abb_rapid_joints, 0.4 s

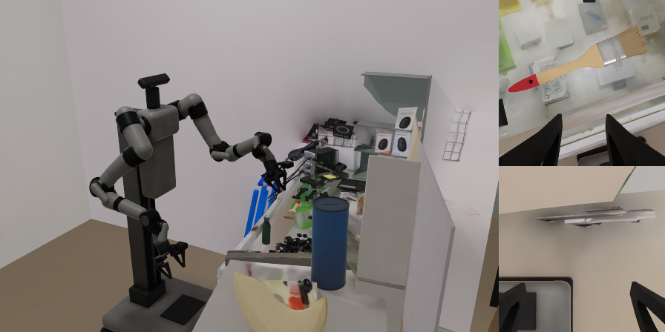R joints 47 30 15 -133 19 51 -3, 318 -282 -200, 50 1 -87, 0 -100 -1, 89. L joints -22 0 -8 -100 31 89 19, 620 88 82, 49 -13 -86, -26 -97 0, 36. Torso joints 629. Base. Camera 1294 -1525 825, -43 84 -34, 89 46 0
T_ROB_R: MoveAbsJ [47.4,30.1,15.3,-133.1,18.8,51.4,-3.5], vmax, fine, tool0;
T_ROB_R: g_MoveTo 89.3;
T_ROB_L: MoveAbsJ [-22.4,0.0,-8.4,-100.4,30.5,89.0,19.4], vmax, fine, tool0;
T_ROB_L: g_MoveTo 36.3;
Set_torso [628.9];
Set_base [0.0,0.0,0.0];

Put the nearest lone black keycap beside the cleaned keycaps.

T_ROB_R: g_MoveTo 89.9;
T_ROB_L: g_MoveTo 37.0;
Set_base [19.3,0.0,-0.6];
